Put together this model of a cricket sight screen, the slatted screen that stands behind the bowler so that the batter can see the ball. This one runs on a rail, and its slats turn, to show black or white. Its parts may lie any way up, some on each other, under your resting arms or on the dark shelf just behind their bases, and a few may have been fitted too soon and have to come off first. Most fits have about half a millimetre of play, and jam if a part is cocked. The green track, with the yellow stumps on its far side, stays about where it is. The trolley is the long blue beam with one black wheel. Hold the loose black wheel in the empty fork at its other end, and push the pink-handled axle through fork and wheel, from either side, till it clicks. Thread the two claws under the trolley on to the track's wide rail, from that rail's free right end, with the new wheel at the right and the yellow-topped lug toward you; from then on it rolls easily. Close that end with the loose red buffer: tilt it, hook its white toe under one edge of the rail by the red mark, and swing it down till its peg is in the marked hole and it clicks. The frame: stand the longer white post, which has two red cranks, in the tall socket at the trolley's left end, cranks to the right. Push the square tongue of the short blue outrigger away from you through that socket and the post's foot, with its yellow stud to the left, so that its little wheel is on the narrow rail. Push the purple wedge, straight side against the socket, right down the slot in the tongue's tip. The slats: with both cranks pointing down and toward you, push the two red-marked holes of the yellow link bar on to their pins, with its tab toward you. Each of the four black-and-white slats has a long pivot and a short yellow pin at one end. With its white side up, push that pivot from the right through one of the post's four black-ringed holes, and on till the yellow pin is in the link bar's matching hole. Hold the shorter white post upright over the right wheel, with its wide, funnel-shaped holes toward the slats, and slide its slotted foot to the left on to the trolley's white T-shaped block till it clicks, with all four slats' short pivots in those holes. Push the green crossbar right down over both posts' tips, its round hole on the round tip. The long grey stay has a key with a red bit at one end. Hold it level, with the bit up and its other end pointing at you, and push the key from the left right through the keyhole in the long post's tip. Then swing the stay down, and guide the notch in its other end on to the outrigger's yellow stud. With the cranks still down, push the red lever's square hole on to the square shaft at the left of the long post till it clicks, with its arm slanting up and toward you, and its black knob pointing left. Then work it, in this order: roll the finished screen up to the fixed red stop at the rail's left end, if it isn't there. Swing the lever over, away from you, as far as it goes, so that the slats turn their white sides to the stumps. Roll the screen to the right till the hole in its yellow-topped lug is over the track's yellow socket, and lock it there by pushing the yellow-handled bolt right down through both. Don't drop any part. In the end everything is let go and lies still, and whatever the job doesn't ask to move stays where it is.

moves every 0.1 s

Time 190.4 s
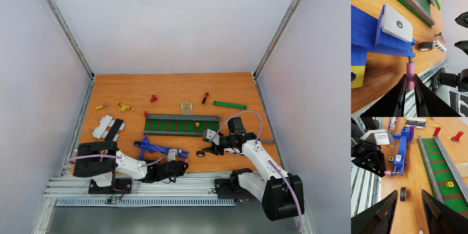C559 R535711338426565515516497599046 L515728317567563540572432487014

R461484514503504507500
R458484514505503509500
R462487512505503509500
R463496505503502510500
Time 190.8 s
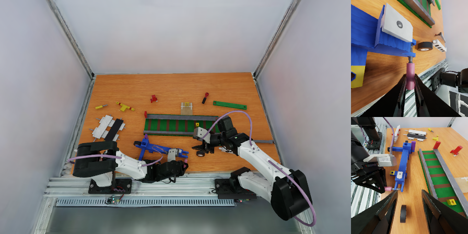C559 R523707339421559515515495599046 L515728317567563540572432487014

R464505500500502510500
R467510496500501509500
R471508497501501509500
R478507500502502509500
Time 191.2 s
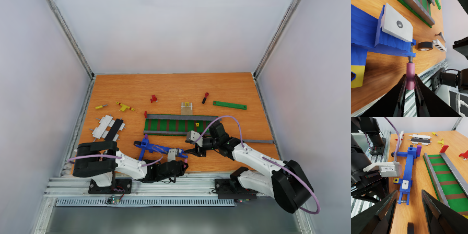C559 R515710336417555511513499599046 L515728317567563539572432487014

R482509500503502508500
R488506501503502506500
R491507501503501505500
R494505502504501504500
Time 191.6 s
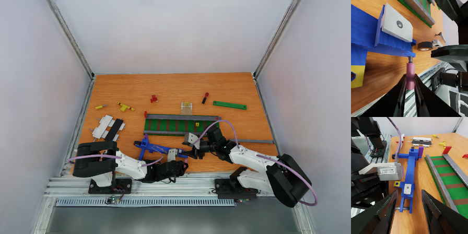C559 R511714334414550512513500599046 L515728317567563539572432487014

R495507500503501503500
R498509498
R499507499502501501500
R500508499
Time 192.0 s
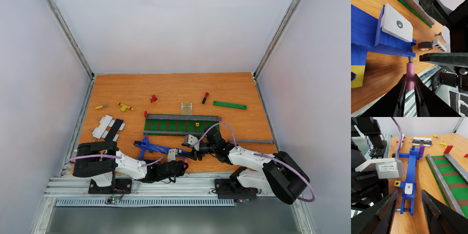C559 R510716334414549512514500599046 L515728317567563539572432487014

R500509498501500500500
R501510497500500499500
R501510498
R500507498
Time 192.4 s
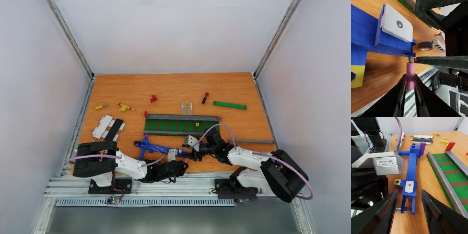C559 R510718333414550511514501599046 L515728317567563539572432487014

R500505498
R500503499
R500502499
R500502499
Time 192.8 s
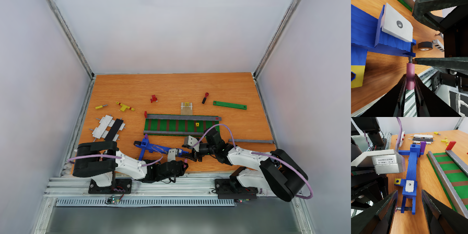C559 R510719333414550511513501599046 L515728317567563539572432487014

R500502499
R500502500
hold
hold
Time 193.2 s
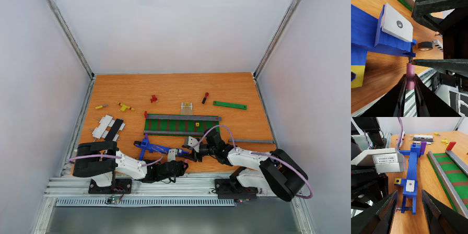C559 R510719333414550512514500599046 L515728317567563539572432487014

hold
hold
hold
hold
R501501501500504500500
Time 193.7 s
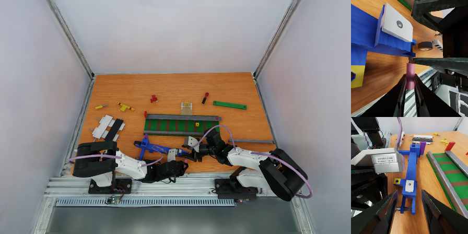C559 R510719333414550512514500599046 L515728317567563539572432487014

R501502503500508501500
R501502502500509501500
R500498503501509502500
R496495505502507503500
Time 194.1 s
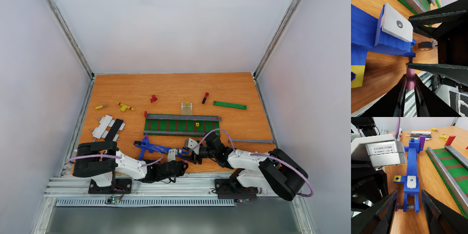C559 R511722332416551516519501598046 L515728317567563539572432487013

R494494506502505504500
R492496507502504503500
R491499507501503502500
R491500506
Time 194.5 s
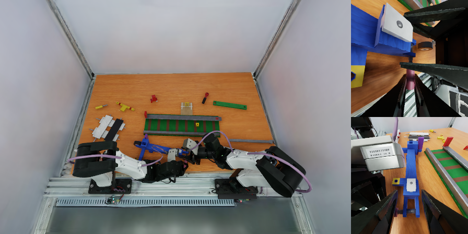C559 R509723332416550518522501598046 L515728317567563539572432487013

R490499507501502502500
R492496507502502503500
R491496506502501502500
R491496506
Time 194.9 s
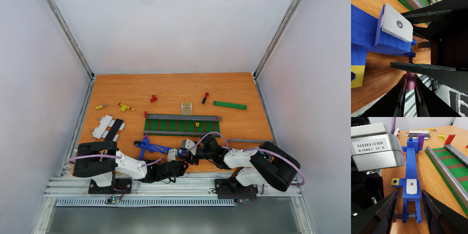C559 R508724332416551519522501597046 L515728317567563539572432487013

R491497505501500502500
R493496506
R495495506
R496495505
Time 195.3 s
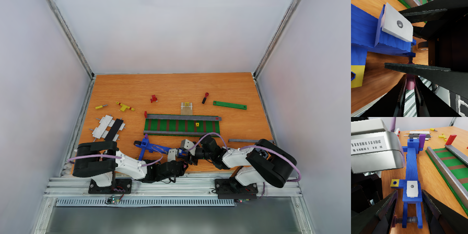C559 R507725332416550519522501598046 L515728317567563539572432487013

R496495504
R496495504
R496495504
R497495504
R497495503
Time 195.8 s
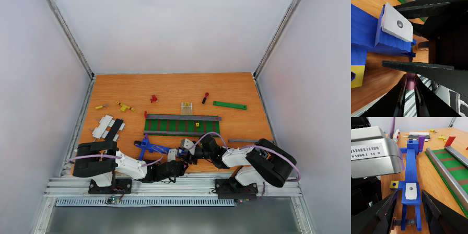C559 R506724333415549519522501598046 L515728317567563539572432487013

R499497502
hold
hold
R501500500500501500472
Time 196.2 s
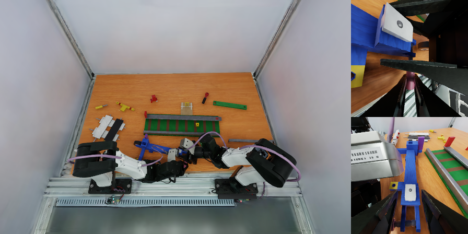C559 R506724333415550519522501597042 L515728317567563539572432487013

R500499500500501500472
R500499500500500500481
R500499500500500500490
R500499500500500500490
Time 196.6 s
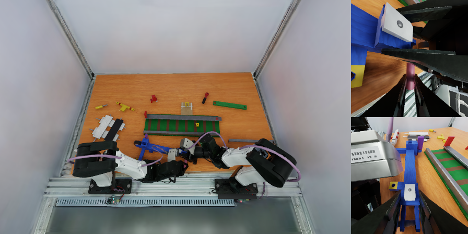C559 R506724333415550519523501597030 L515728317567563539572432487013

R500499500500500500490
hold
hold
hold
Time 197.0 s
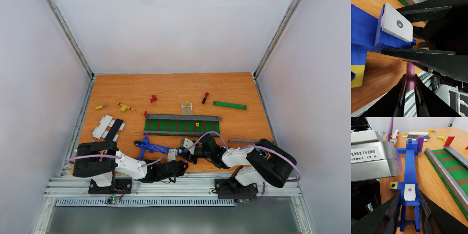C559 R506724333416550519523501597030 L515728317567563539572432487013

hold
R501499502 L500500499500502501490
R502499505 L499500498500505501490
R502499508 L499500498499506501490
R502499509 L498500498499506501490
R502499511 L497500498499506501490
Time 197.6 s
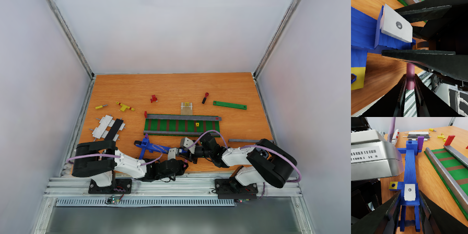C559 R506724334415550518522503597030 L515728317568563537572432486014

R502500513 L496501498500506501490
R503500515 L495501498500504501490
R503500517504501500490 L496501498500503501490
R503499516504501500490 L497501498
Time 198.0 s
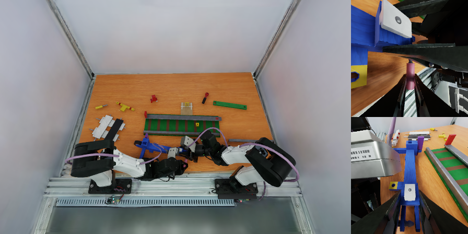C559 R507724335415550515520505598030 L515728317569564534571432483014

R502499515505502500490 L497501499
R502499514505502500490 L497501499
R502499514505503500490 L497501499
R502499514505503500490 L497501499
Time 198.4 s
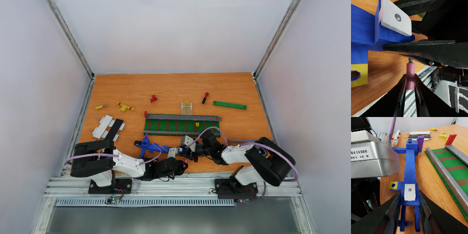C559 R507724335415550514520506598030 L515728317570564533571432483013

R502499514505503499490 L497501500
R502499513505503499490 L498501500
R501499510504503499490
R501499507503502500490
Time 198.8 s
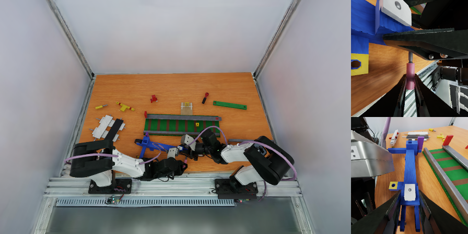C559 R507724337415550517521503598030 L514728317569564533571432482014

R500499505503502500490
R500499503
hold
R498499495 L508491503501499495490
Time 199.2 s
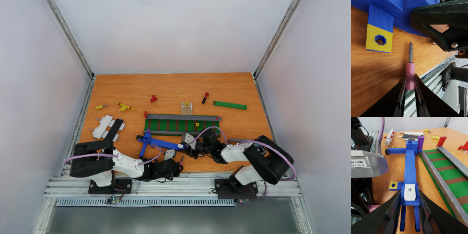C559 R508724340416550522525499597030 L509733316563571532578439484014

R497499493498497501490 L519480504503500490490
R497499493498497501490 L520480504503500489490
R498499494498498501490 L519480504503500490490
R499500495498498501490 L518482504502500491490
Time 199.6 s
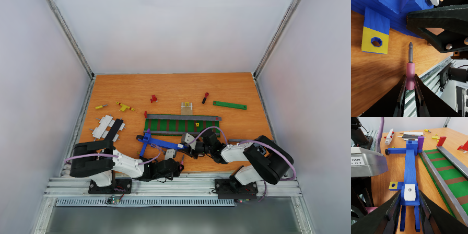C559 R508724340416550522525499597030 L511732316565569533576437484014

R499500495 L515485503502501493490
R499499495 L512488502502501494490
R499499495 L506494501501501497490
R499500495
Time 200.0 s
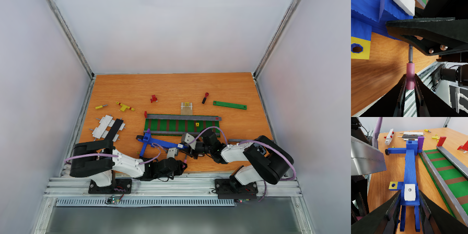C559 R508724340416550522525499597030 L514728317569564533571432483014

R499500496
R499500496 L499502500
R499499496 L499502500
R499499497 L499502500
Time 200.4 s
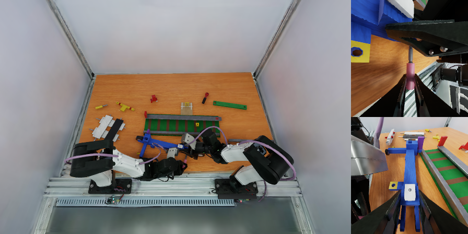C559 R508724340416550521524500597030 L514728317569564533571432482014

R499499498 L499502499
L499502499
L499501499
L499502499
L499502499
L499502499
L499502499
R500500500500500500516 L498502499
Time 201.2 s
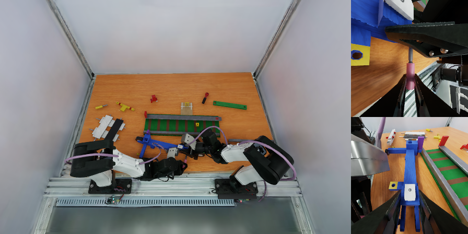C559 R507724339416550520523501597030 L514728317569564533571432482014

R500500500500500500516 L498501499
R500501500500500500514
R502504502
R510506498498502496500
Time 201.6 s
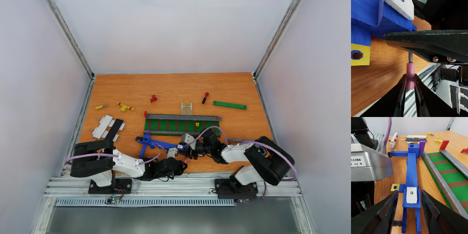C559 R507722338414548518521501598045 L514728317569564533571432482014

R518506494496501495500
R523503493496501495500
R527506491496501494500
R529513490494502492500
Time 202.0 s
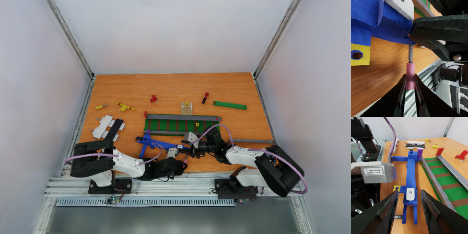C559 R509716338412544519521499598045 L514728317569564533571432482014

R530518488493502490500
R527517490492501489500
R523513491492500488500
R521508493493499486500
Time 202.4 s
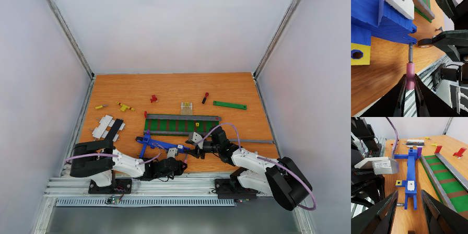C559 R515714337414547518521500598045 L514728317569564533572432482014

R520500497495498486500
R527496500497498485500
R534500499496498483500
R543507493495496482500
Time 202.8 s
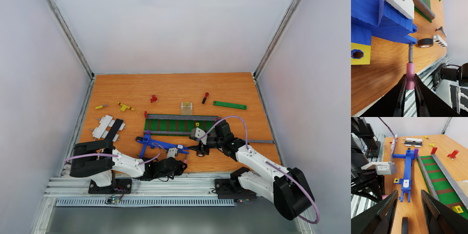C559 R520707340417553520521495598045 L514728317569565533572433482014

R546511487494495481500
R549516482494493483500
R550517478493492485500
R548522478494493489500
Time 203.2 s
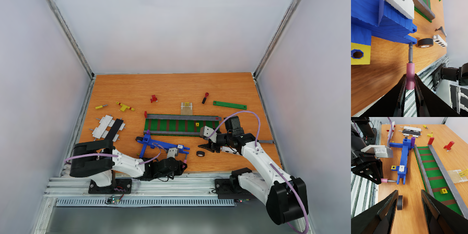C559 R534707341424562521520492598045 L514728317569565533572433482014

R544525479494494492500
R529524479493494495500
R518527477492494497500
R510528476491495499500
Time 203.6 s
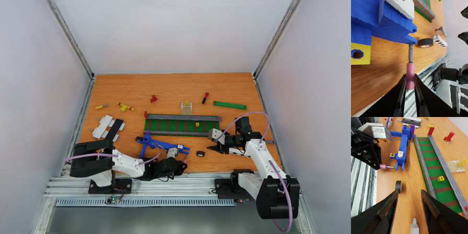C559 R543711340427565520518489598045 L514728317569565533572433482014

R509531477490497500500
R509533477488499500500
R507527479489499500500
R504523481490499500500
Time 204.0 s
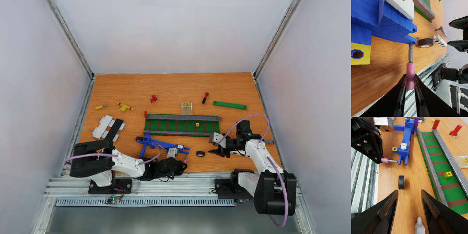C559 R545717337427566518517492598045 L514728317569565533572433482014

R502520482491499500500
R501520481490499500500
R502520480490500501500
R502520481489500501500
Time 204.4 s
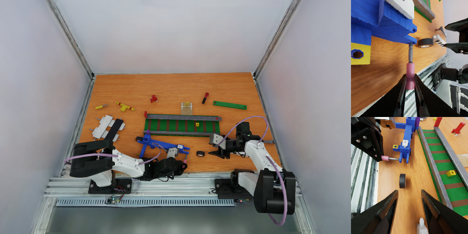C559 R546719336427566517517493598045 L514728317569565533572433482014

R502520481489500501500
R501517482490500500500
R501514483491500500500
R501512484491500500500
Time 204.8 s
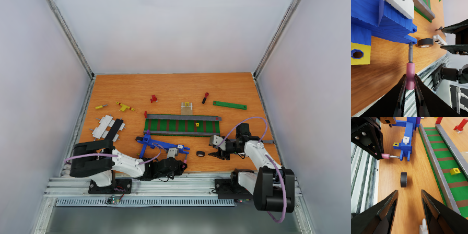C559 R546721336427566516517494598045 L514728317569565533572433482014

R501510484491500500500
R501510484491500500500
R501511484491500500500
R501510485492500500500
R501507488493500500500
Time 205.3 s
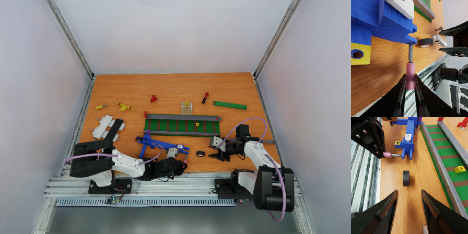C559 R546723333427567514517498599045 L514728317569565533572433482014

R500504492495500500500
R500502496
hold
hold
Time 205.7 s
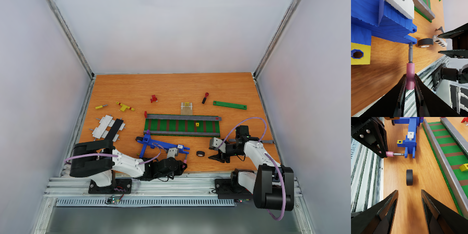C559 R546723332426567512517501599045 L514728317569565533572433482014

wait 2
R498503502
R495506504501501499500
R493508504
R491509505
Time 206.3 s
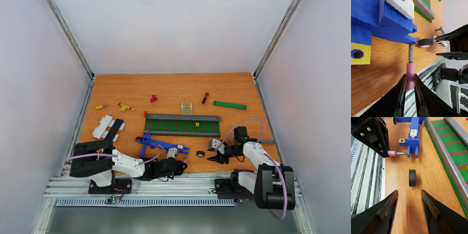C559 R545725330426567510516503599045 L514728317569565533572433482014

R493507508502502499500
R494506510503502499500
R495505511503503499500
R494506510503503498500
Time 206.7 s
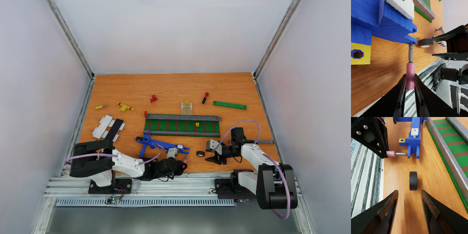C559 R542727330426566509516503599045 L514728317569565533572433482014

R494506509502503498500
R494506510502502498500
R495505511503503498500
R495506511503503499500
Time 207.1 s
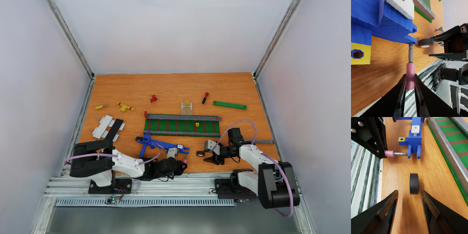C559 R540729330426567509515504599045 L514728317569565533572433482014

R495506508502502499500
R495506507
R496504507
R498502507502502498500
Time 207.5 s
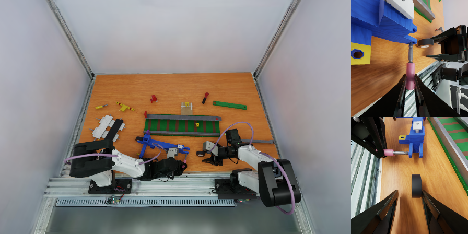C559 R538731330426566508515505599045 L514728317569565533572433482014

R499500509503502498500
R500499509503502498500
R500499508503501499500
R500499508503501499500
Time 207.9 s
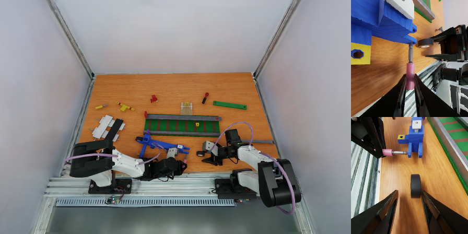C559 R538732330426567509516504599045 L514728317569565533572433482014

R500499507
R500499506
R500499504
R500499503
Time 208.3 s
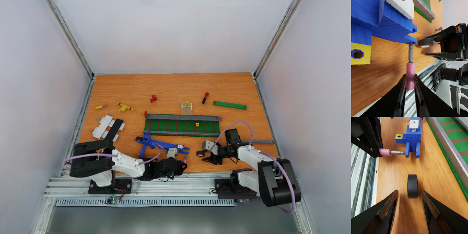C559 R538732332427567511516502599045 L514728317569565533572433482014

R500498502
R499498501
R499498501
R499498501
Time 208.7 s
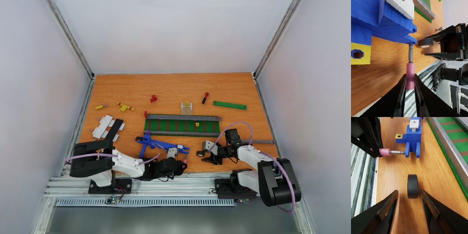C559 R538732332427567510516502599045 L514728317569565533572433482014

R500498502
R500498502
R500498502
hold
hold
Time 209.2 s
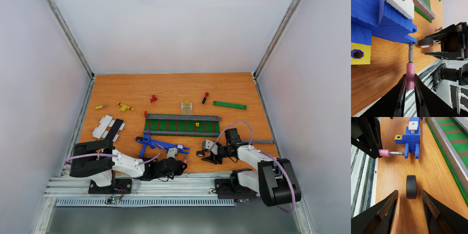C559 R538731332427567511516502599045 L514728317569565533572433482014

hold
hold
R500500499499500500463
R500500499499500500463
R500500499499500500476
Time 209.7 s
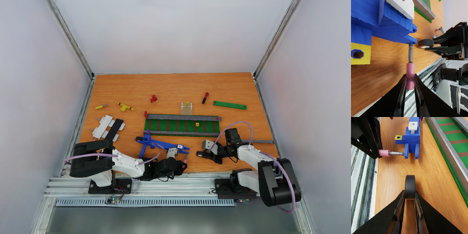C559 R538731332427567511516502599016 L514728317569565533572433482014

R500500499500500500493
R500500500500500500493
R500500500500500500493
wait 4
R500494502500502500490
R499488504500504500490
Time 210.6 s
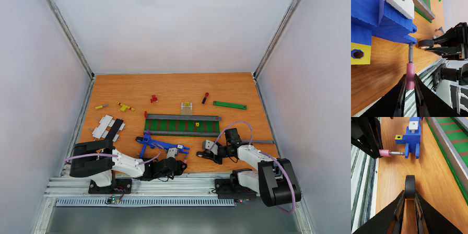C559 R538731332427567510516503599016 L514728317569565533572433482014

R495488505500504500490
R492491505500505501490
R489497501498504501490
R488499502499505501490
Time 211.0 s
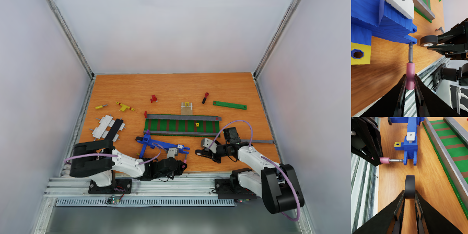C559 R536728333427567512519502598016 L514728317569565533572433482014

R488500503500506501490
R489501503500506501490
R492504502500506500490
R494505500500505500490
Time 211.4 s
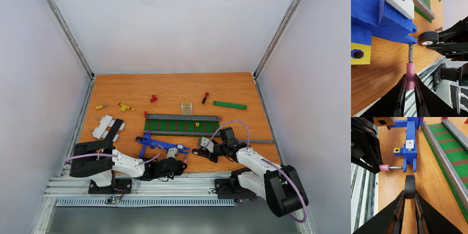C559 R532727334427566514522503598016 L514728317569565533572433482014

R494506498500503500490
R494506497
R495505497
R497505498
